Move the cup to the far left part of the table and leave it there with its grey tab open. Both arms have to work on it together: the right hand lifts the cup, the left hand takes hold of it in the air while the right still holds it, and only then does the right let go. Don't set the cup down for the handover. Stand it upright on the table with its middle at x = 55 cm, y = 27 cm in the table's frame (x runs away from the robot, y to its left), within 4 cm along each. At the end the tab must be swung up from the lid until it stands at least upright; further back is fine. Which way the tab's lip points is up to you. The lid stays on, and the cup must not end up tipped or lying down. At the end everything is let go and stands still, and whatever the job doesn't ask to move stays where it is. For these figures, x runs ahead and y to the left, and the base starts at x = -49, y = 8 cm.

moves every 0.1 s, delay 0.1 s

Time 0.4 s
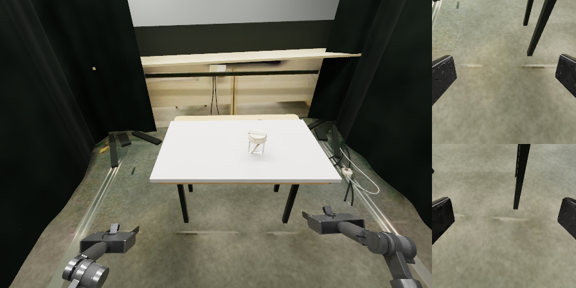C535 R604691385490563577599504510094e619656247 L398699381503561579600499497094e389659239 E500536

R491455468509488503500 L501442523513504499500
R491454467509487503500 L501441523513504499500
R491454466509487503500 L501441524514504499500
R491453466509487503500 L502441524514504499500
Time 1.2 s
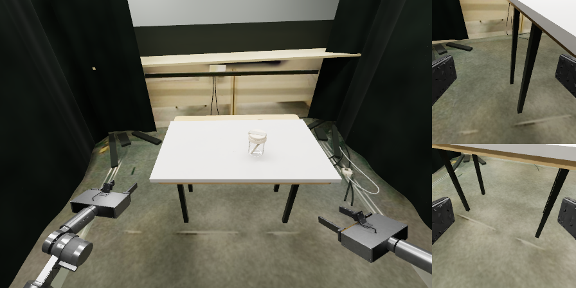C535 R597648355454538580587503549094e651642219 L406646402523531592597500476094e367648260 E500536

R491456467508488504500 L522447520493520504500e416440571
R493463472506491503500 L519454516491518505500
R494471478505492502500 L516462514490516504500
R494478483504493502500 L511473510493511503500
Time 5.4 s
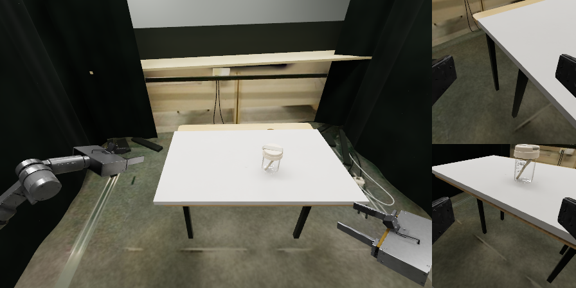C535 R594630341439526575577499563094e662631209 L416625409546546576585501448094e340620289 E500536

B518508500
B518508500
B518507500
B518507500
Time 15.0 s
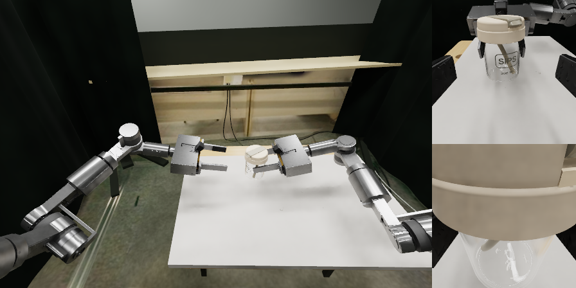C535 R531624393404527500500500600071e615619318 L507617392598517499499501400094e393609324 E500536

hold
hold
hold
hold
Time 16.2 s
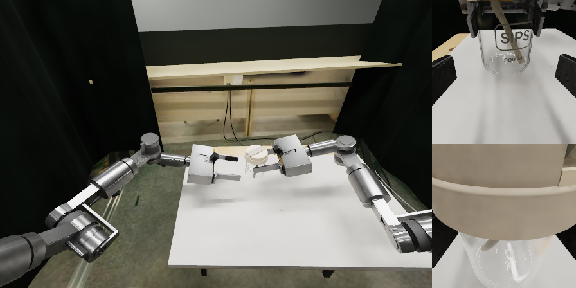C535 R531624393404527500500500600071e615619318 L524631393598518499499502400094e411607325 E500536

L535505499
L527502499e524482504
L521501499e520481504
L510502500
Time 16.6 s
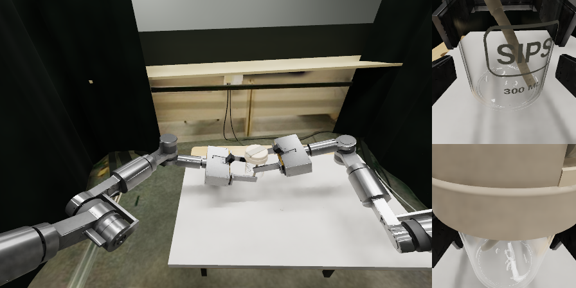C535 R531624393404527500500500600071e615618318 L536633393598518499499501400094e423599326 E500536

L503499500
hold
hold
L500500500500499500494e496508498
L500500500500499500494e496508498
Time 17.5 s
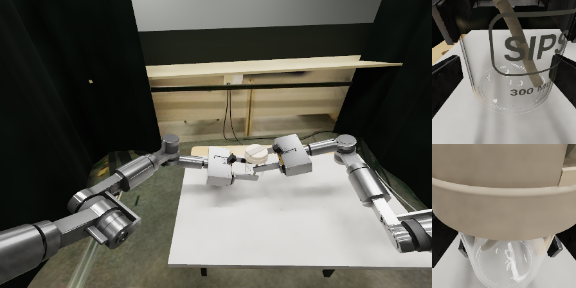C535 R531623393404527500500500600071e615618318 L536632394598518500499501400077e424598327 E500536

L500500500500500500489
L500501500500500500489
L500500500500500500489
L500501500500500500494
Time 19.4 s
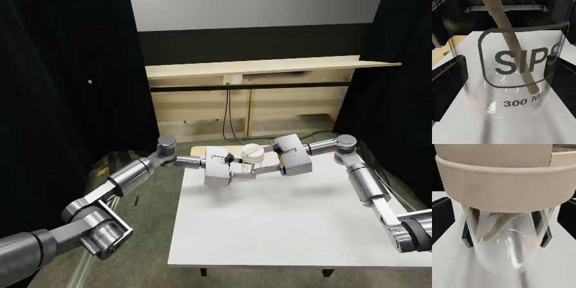C535 R530622394404526504504500600094e615622315 L527632393598518505505501400071e409611322 E500536

R482507505500514499500 L447511513500488500500
R476509507499519498500 L447517523501486500500
R472510508499522498500 L450520531500485500500
R469511508500524498500e480533468 L454521535500484500500
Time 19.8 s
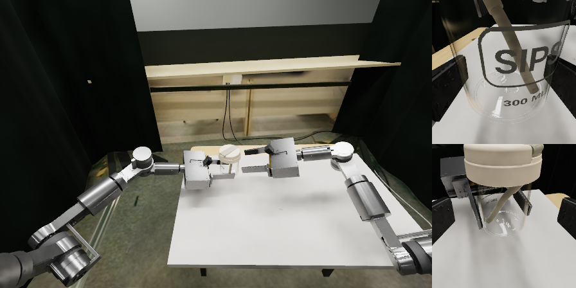C535 R519625398410529531533501594094e611633305 L505639404595518526526501403071e393622315 E500536

R468510508500524498500e474530470 L461519533500485500500
R468510508499524498500 L467517528500487500500
R469510508500524498500 L479515518500492500500e500511490
R468509508500524497500 L488514509500496500500e506509493
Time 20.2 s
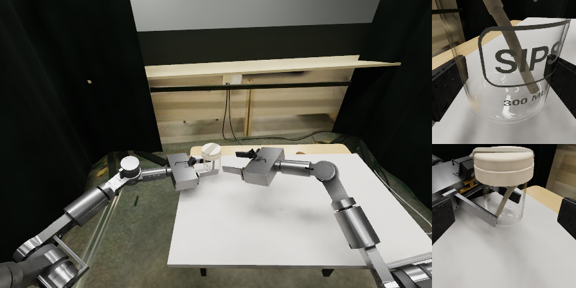C535 R508628402425531558562501579094e601641296 L493645414590518541541501409071e389626311 E500536

R472508506500520498500 L496512503
R476505505500516498500 L499510501
R482505504500512499500 L500506500
R486502502500509499500
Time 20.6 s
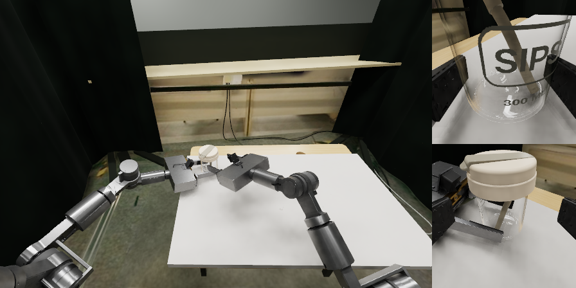C535 R498631404443534575579499561094e584644289 L493647415589517541542501409071e390627310 E500536

R493502501500505499500
R496501499
hold
hold
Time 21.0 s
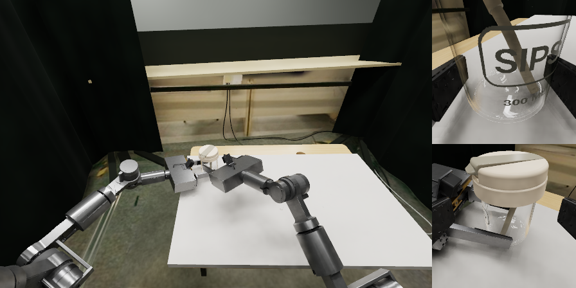C535 R496632404446534577582499557094e578644288 L493647415589517541542501409071e390627310 E500536

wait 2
R499501507
R497502513
R497502515
R497501515
R499498510e506494512
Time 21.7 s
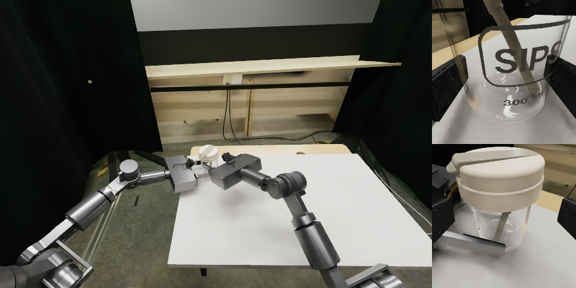C535 R495633410446535577582499557094e578642291 L493647415589517541542501409071e390627310 E500536

R500496504e508496509
R502493502
R501491502
R501488502
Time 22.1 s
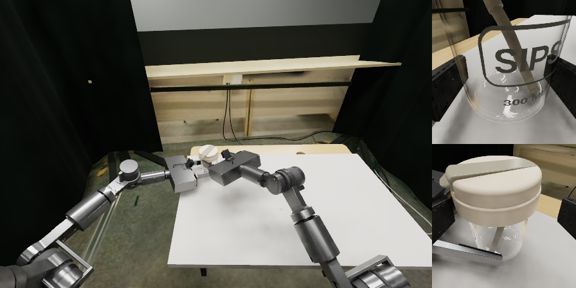C535 R496630411446535577582499558094e579640294 L493647415589517541542501409071e390627310 E500536

R501487502
R502484503
R502482504
R506479510e507488518
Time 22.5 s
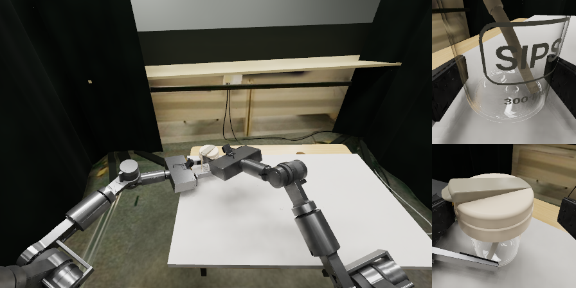C535 R496623412446535577582499558094e580637299 L493647415589517542542501409071e391627310 E500536

R509477515e509485522
R512478520
R513481522
R515485524
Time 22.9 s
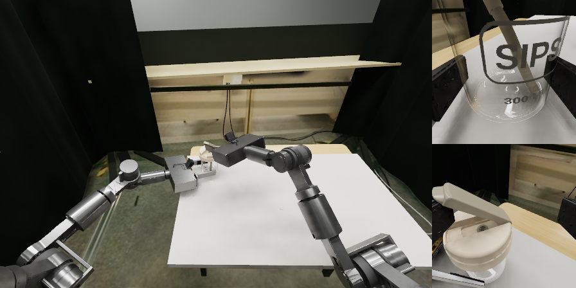C535 R501615421446534577582499558094e582631306 L493647415589517542542501409071e391627310 E500536

R515489525
R514495523
R512499520
R509501515
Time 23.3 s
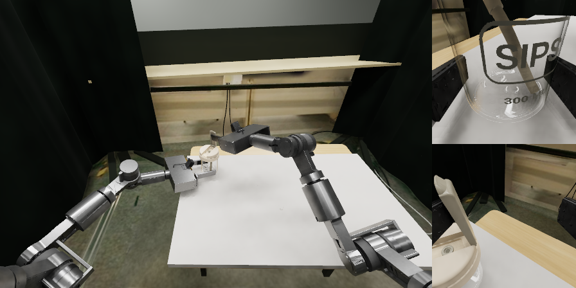C535 R506613430446535577582499558094e584627311 L493647415589517542542501409071e391627310 E500536

R508503512e497497502
R504501506e495499499
hold
hold
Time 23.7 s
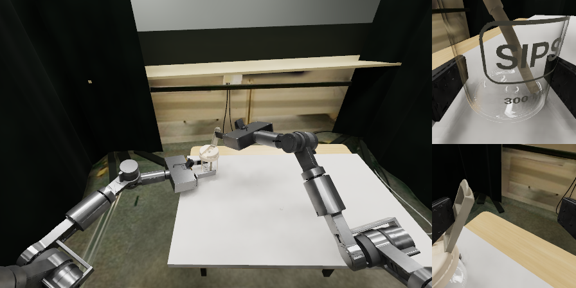C535 R509613433447534577582499557094e585626312 L493647415589517542542501409071e391627310 E500536

hold
hold
L500500500500500500524
L500500500500500500524
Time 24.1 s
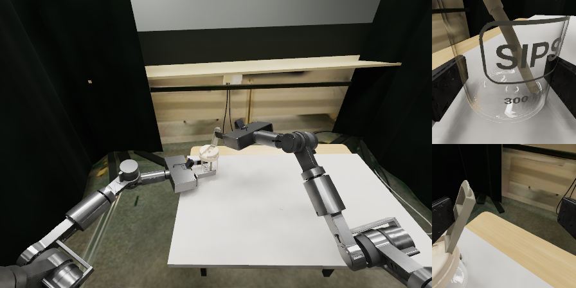C535 R509613433447534577582499557094e585626312 L493647415589517542542501409084e391627310 E500536

L500500500500500500510
hold
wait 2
R503500491 L495499497
R507499482 L488496495
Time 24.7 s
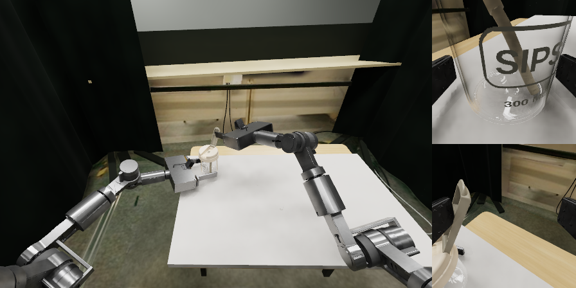C535 R509612430446534577582499558094e586628310 L492647414590517541542501409094e387628309 E500536

R513498465 L476493490
R518497451 L467490486
R519498451 L466491485
R518498455 L469492486
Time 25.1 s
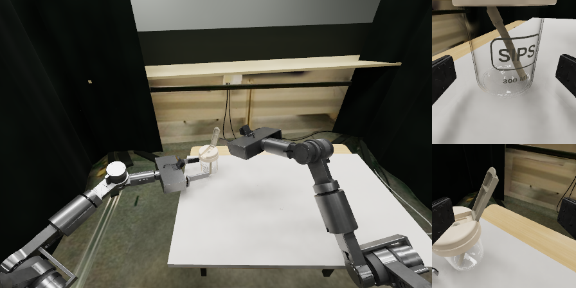C535 R514610413446534577582499558094e589635304 L481642409589517541542501409094e379629305 E500536

R513499468 L478495490
R508500479 L485497493
R504501490 L493498497
R501500497 L498500499e502503497
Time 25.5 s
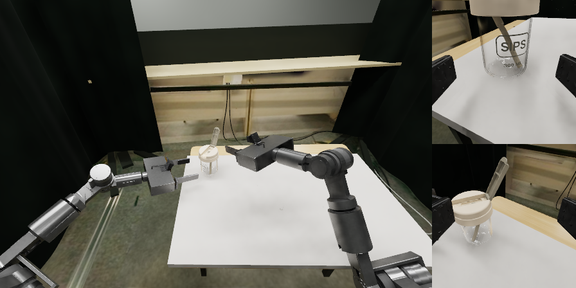C535 R518609403446534577582499558094e592639298 L474641406589517542542501409094e371630301 E500536

Le503504498
hold
hold
hold
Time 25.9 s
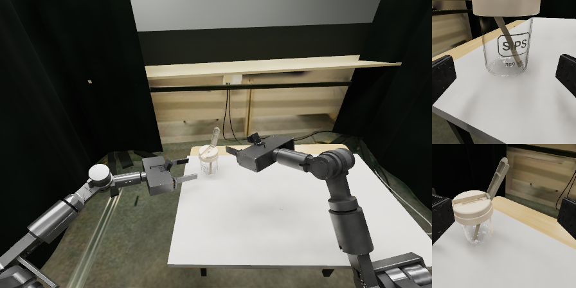C535 R518609403446534577582499558094e592639298 L474641406589517542542501409094e371630301 E500536

hold
hold
hold
hold
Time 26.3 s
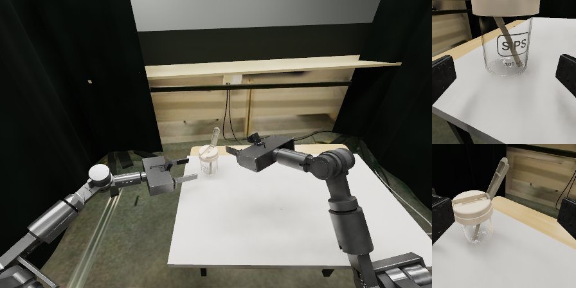C535 R518609403446534577582499558094e592639298 L474641406589517542542501409094e371630301 E500536

hold
hold
hold
hold
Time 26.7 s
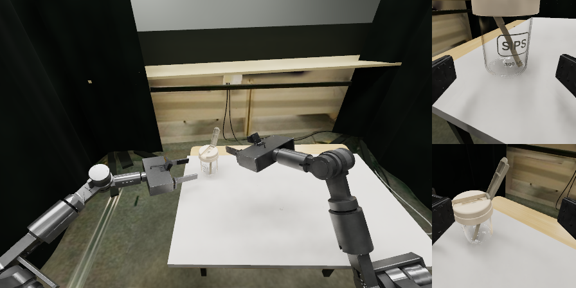C535 R518609403446534577582499558094e592639298 L474641406589517542542501409094e371630301 E500536

hold
hold
hold
hold
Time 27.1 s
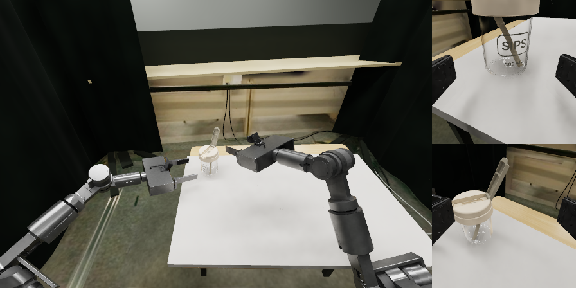C535 R518609403446534577582499558094e592639298 L474641406589517542542501409094e371630301 E500536

done
